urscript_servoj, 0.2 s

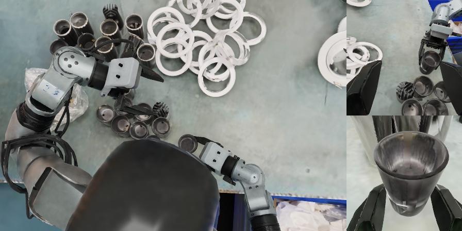R joints -13 -32 31 1 8 -9 52, 172 -7 27, 9 92 -38, 100 -10 -1, 43. L joints -23 57 16 -36 -35 55 -74, 221 98 203, 16 -86 -48, -98 -19 1, 65. Camera 95 4 734, 19 8 -98, 39 -92 0
servoj([-0.2232, -0.5504, 0.5363, 0.0170, 0.1312, -0.1657, 0.9112]) # right
rq_move(121) # right
servoj([-0.4067, 0.9923, 0.2878, -0.6261, -0.6023, 0.9595, -1.2865]) # left
rq_move(52) # left

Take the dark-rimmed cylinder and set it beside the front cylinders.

rq_move(161) # right
rq_move(48) # left
